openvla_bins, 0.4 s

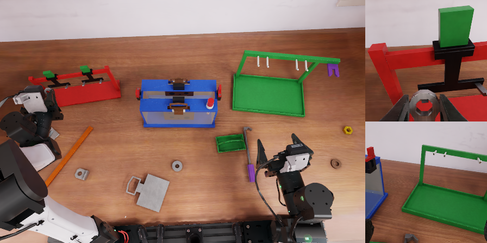R 260 54 652, -13 -88 46, 98 -17 -5, 91. L -439 -92 765, -12 -84 53, 99 -8 10, 25. Camera 797, 0 -35 -94

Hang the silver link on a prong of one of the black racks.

128 128 128 128 128 128 255 128 126 129 127 124 123 0
